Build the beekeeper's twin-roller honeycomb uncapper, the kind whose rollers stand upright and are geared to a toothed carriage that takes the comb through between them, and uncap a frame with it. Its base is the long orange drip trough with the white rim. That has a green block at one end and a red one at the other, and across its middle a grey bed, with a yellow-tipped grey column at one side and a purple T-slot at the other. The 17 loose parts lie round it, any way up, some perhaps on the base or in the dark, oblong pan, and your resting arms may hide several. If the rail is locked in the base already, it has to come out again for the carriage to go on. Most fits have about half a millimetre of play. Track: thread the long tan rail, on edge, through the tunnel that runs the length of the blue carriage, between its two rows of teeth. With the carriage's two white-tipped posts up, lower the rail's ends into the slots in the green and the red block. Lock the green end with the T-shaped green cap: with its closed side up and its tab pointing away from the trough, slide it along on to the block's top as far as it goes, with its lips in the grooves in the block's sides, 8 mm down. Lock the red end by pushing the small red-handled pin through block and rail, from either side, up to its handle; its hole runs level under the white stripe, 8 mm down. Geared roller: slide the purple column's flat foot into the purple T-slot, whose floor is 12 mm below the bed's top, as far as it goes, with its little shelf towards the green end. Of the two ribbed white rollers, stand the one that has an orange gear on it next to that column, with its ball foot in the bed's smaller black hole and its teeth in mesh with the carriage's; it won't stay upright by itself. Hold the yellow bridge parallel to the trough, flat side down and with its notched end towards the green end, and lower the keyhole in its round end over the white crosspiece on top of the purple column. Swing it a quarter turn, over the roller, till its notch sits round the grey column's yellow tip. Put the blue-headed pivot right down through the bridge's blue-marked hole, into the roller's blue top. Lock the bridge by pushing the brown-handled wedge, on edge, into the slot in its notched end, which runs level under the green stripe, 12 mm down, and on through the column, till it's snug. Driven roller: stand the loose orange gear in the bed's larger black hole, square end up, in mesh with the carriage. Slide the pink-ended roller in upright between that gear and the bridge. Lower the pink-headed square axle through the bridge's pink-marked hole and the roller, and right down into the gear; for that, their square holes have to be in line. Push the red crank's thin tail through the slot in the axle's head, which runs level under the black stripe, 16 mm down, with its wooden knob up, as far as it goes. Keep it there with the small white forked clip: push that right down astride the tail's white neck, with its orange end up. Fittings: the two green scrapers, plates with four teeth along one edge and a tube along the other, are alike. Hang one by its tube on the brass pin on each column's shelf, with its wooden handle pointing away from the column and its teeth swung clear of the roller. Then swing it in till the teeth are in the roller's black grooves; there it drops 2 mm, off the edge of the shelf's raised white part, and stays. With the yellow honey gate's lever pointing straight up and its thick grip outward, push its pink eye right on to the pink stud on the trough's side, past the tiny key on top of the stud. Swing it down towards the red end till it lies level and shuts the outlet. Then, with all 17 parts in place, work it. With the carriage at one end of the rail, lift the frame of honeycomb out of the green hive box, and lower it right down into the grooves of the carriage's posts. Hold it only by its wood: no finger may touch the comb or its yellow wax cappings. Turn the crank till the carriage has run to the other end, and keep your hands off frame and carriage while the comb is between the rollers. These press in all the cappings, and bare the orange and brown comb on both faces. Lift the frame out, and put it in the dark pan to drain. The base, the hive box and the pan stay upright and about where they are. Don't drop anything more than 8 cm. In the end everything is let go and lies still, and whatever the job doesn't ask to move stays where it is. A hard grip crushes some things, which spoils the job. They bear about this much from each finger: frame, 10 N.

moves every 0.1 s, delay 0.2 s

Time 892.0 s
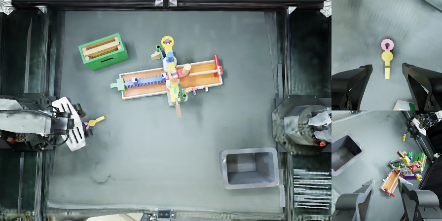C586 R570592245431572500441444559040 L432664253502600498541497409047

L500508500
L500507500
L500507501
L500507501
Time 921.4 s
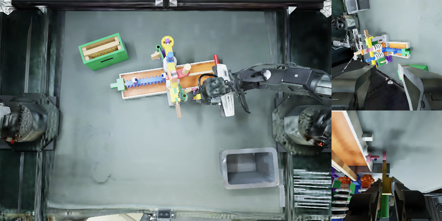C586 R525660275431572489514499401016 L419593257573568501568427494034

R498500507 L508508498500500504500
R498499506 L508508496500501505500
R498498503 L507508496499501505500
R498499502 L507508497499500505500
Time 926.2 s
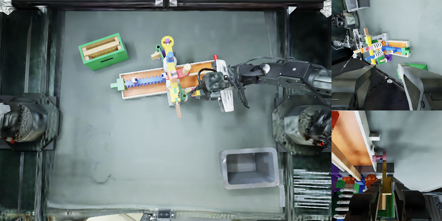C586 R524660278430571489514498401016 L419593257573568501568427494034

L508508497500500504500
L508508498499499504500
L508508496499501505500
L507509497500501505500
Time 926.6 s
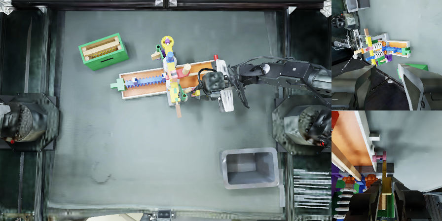C586 R524660278430571489514498401016 L420593257574568501568426495034

L507508498500500505500
L507508497499500505500
L508508497499500505500
L508508497499500504500
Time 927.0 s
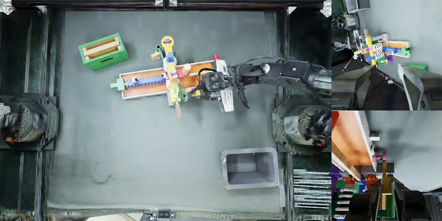C586 R524660278430571489514498401016 L419593257573568501568427494034

R500500503 L508508497499500504500
R499499505 L508508497500500505500
R500500500 L508508498500500505500
L507508496499501505500
R500498500 L508508496499501504500
R501499499 L508508498499500504500
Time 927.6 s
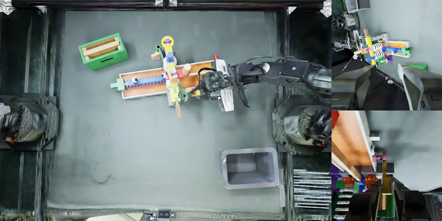C586 R524660278430571488515498401016 L419593257573568501568427494034

R501498499 L508508498499500504500
R502497498 L508508498499500505500
R502497499 L508508497499500505500
R501497498 L508508497499500505500
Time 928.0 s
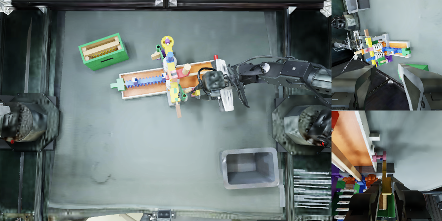C586 R524660279430571488514498401016 L419593257574568501568427494034

R501498498 L508508497499500505500
R501498498 L508508496499501504500
R501498498 L508508496499501504500
R501498498 L508508497499500505500
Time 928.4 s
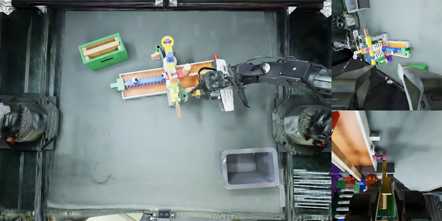C586 R524660278431571488514497401016 L419593257573568501568427495034

R501498498 L508508497500500505500
R501498500 L508508497500501505500
R501498501 L508508495500502504500
R501498501 L508508497499500504500
R501498501 L508508497499500505500
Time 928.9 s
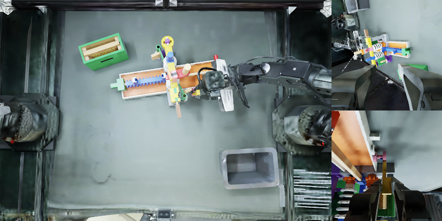C586 R524660278431571488514498401016 L419593257573568501568427494034

R500498501 L508507497499500504500
R500498502 L508508498500500504500
R500498501 L508508498500500505500
R500498501 L508508497499500505500
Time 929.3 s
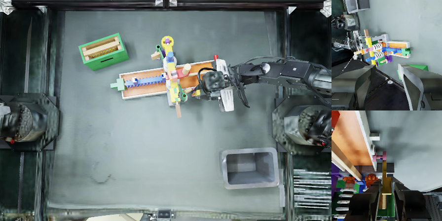C586 R524660278431571488515498401016 L419593257573568501568427494034

R500498501 L507508496499500505500
R500498502 L508508496499501505500
R500498501 L508508496499501504500
R500498502 L508508497499500504500
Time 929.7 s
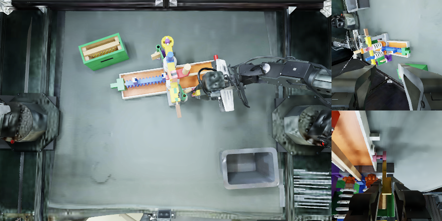C586 R524660278431571488515498401016 L419593257573568501568427494034

R500498502 L508508498499500504500
R500498502 L508508497500501505500
R500498502 L508508498500500505500
R500498502 L508508497499500505500
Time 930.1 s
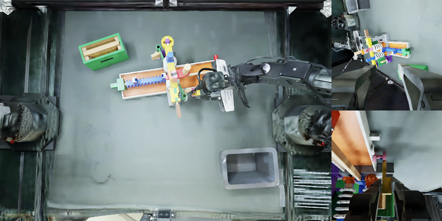C586 R524660278431571488515498401016 L419593257573568501568427494034

R500498502 L508508496499501504500
R500498502 L508508497499500504500
R500498502 L508508497499500505500
R500499502 L508508497500500505500
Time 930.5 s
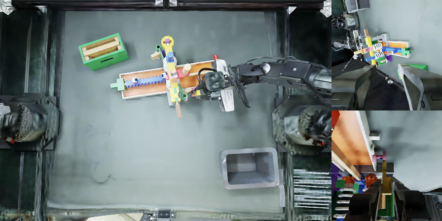C586 R524660278431571488515498401016 L419593257574568501568427494034

R500499502 L508508497499500505500
R500499502 L508508495499501504500
R500499502 L508508497499501504500
R500499502 L508508497500501505500
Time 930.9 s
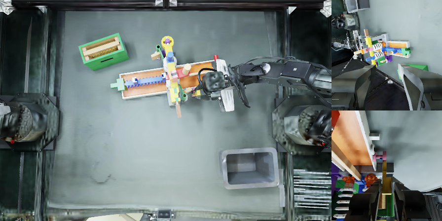C586 R524660278431571488515498401016 L419593257573568501568427494034

R500499502 L508508499500499505500
R500499502 L508508497499500505500
L508508495499501504500
L508508496499500505500
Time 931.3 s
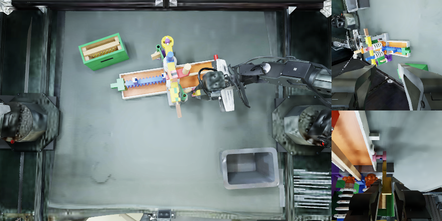C586 R524660278431571488515498401016 L419593257573568502568427494034

L508508496499501505500
L508508496499501505500
L508508498499500504500
L508508498499500504500
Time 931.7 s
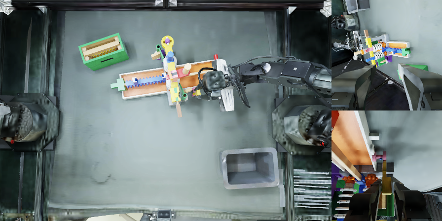C586 R525660279431571488515498401016 L419593257573568501568427494034

L508508497499500505500
L508508497499500505500
L508508497499501505500
L508508496500501504500
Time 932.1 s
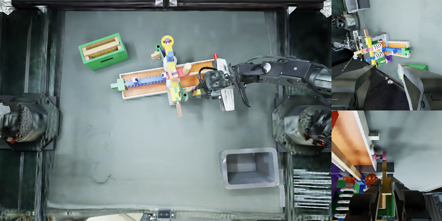C586 R525660279431571488514498401016 L419593257573568502568427495034

L508508498499500504500
R500500498500499501490 L508508496499501505500
R500501496 L508508497499500505500
R500501496 L508508498499500504500
